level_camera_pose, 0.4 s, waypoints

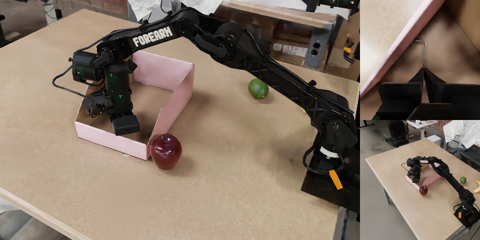R -134 593 673, 0 100 -1, -32 1 95, 2. Camera 610, 2 64 77, 100 -3 0
R467648418500600499468501595002

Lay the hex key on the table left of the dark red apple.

R470634407496600500453498588000
